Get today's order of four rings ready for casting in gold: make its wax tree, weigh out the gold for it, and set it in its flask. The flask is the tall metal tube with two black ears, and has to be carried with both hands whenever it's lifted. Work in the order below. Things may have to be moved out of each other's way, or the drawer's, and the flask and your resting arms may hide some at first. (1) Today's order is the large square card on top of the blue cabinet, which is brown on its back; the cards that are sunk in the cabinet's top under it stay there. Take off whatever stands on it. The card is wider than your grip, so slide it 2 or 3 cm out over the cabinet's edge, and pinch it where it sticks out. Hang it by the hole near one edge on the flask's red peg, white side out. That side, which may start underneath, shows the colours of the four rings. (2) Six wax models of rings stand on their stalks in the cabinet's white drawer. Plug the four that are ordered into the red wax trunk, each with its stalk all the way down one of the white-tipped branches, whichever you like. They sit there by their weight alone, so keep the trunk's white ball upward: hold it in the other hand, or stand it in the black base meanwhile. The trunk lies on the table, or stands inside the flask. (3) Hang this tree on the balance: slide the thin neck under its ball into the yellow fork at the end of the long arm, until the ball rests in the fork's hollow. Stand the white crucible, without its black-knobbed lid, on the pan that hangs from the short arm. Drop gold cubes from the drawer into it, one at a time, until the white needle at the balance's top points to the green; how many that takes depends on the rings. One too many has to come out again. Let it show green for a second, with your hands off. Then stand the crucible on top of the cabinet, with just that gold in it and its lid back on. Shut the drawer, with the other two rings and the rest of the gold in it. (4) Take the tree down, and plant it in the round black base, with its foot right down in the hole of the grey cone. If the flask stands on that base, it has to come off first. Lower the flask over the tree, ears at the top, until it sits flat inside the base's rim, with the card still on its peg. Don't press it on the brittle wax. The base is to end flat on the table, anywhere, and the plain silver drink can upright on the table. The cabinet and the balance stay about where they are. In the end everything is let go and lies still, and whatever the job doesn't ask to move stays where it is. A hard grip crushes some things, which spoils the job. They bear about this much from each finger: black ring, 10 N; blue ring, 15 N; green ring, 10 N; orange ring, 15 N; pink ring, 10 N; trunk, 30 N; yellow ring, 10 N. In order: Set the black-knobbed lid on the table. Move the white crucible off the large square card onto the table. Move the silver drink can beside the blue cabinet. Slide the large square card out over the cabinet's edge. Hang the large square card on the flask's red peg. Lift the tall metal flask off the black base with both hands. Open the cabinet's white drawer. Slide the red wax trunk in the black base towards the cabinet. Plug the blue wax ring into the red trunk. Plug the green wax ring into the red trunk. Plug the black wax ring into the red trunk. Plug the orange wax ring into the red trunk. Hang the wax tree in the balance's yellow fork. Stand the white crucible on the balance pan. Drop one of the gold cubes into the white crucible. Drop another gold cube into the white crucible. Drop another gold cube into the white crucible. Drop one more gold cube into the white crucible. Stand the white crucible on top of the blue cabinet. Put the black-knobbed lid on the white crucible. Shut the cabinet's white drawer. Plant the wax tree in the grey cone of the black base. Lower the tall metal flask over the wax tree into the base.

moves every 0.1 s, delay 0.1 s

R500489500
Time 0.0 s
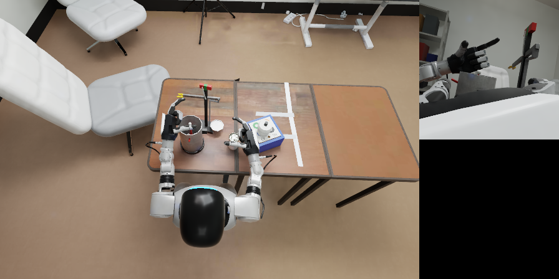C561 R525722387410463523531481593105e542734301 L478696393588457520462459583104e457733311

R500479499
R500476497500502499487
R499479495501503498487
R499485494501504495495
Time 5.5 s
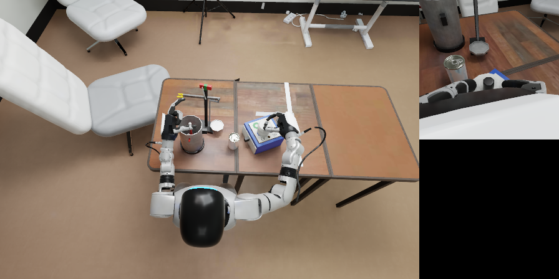C561 R567723398421550536540497592035e569711312 L478696393588457520462459583104e457733311

R496505501
R497504501
R498503501499500499472
R498503501499500500472
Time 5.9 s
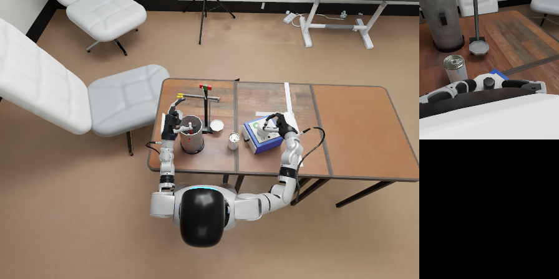C561 R566723398421550536540497592035e569711312 L478696393588457520462459583104e457733311

R498502500500500500495
R498502500
R498502500
R499502500
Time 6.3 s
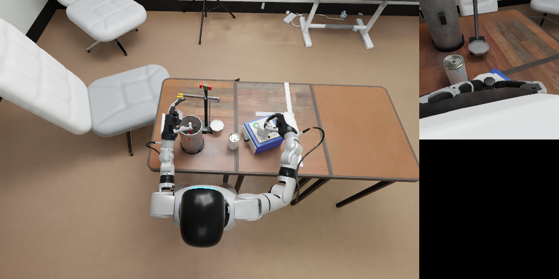C561 R566724399422550537540496591014e569711312 L478696393588457520462459583104e457733311

R499502500
hold
R499493499
R500484499
R498481495499499500491
R497481493501497500491
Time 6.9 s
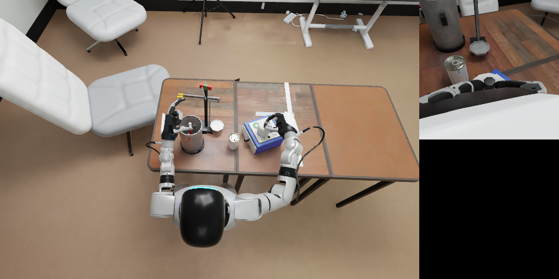C561 R566722398422551536540498592014e569711311 L478696393588457520462459583104e457733311

R494483487502496500491
R493486484502496501491
R491487482502495501491
R492487482502495501491
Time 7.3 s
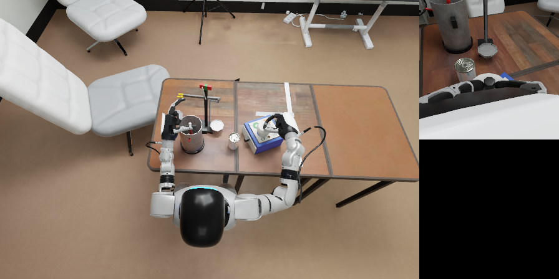C561 R564719394420551532536498593014e570710308 L478696393588457520462459583104e457733311

R492488480502495500491
R491488478502496500491
R489491475502496500491
R488492474503495500491
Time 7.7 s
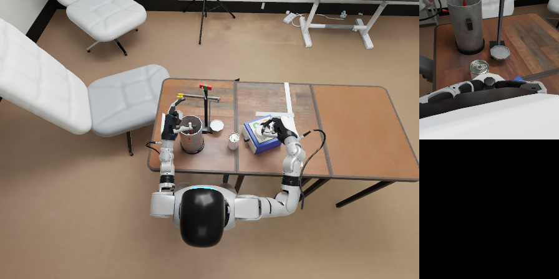C561 R560718386419551527530498595014e572711303 L478696393588457520462459583104e457733311

R487497472503496500491
R486500471503496501491
R485510471502497501491
R486515473
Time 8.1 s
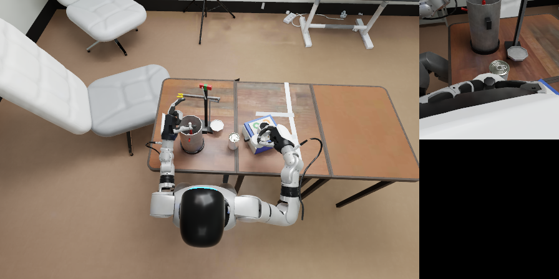C561 R555721376417551522526499597014e571714293 L478696393588457520462459583104e457733311

R488512479503500499491
R489516482503502498491
R489521483504503498491
R488526482503503499491
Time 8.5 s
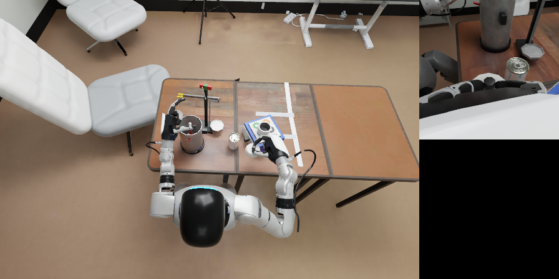C561 R549728367416550523526499597014e566719284 L478696393588457520462459583104e457733311

R487529484502504499491
R487531486503504498491
R489526490502504498491
R492527493501504498491
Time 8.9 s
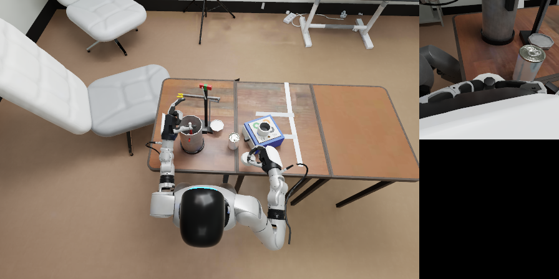C561 R545739362418549529532497595014e558723274 L478696393588457520462459583104e457733311

R494528495500505499491
R495523495500504500491
R497520497499504500491
R498519498499504501491
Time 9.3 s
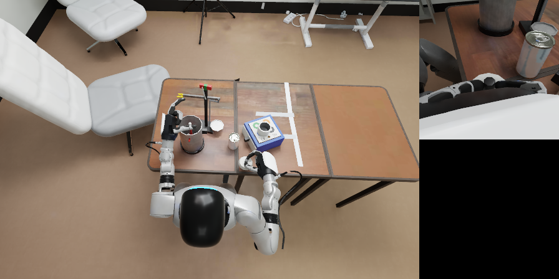C561 R544747361420550534537495593014e553724271 L478696393588457520462459583104e457733311

R497514498
R497511497
R497510497
R498511497
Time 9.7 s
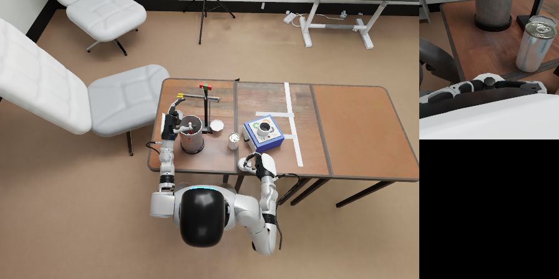C561 R544751361421550536540496592014e552725271 L478696393588457520462459583104e457733311

R498512498
R497511498
R497510498
R496507498
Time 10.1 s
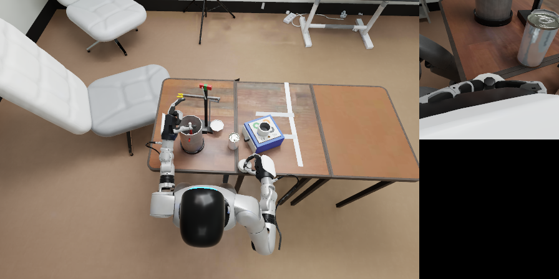C561 R544754361422550536540496592014e551726271 L478696393588457520462459583104e457733311

R497507498
R496508498
R497507498
R496504498
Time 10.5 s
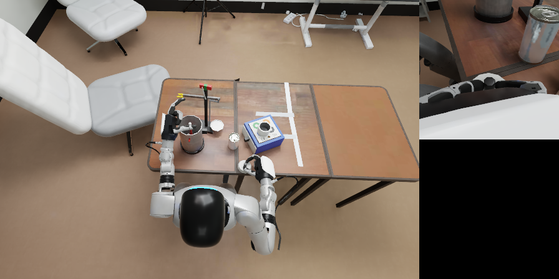C561 R544757360422550536540496592014e551726271 L478696393588457520462459583104e457733311

R497501499
R497500499
R497501498
R497501498
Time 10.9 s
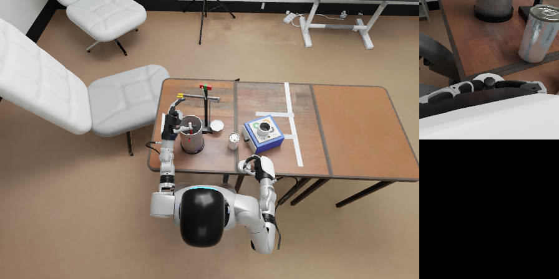C561 R544757361422550536540496592014e551726272 L478696393588457520462459583104e457733311

R497501498
R498500499
hold
hold
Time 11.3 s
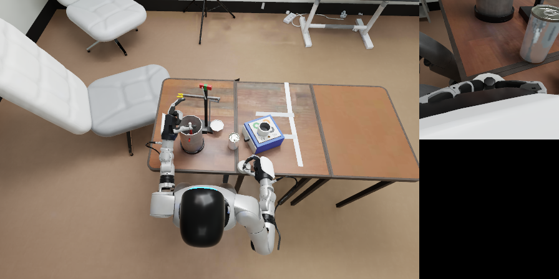C561 R543757360421550536540496592014e551726271 L478696393588457520462459583104e457733311

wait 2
R500501500500500500532
R501501500500500500532
R506492497500500500520
R512483494500500500506
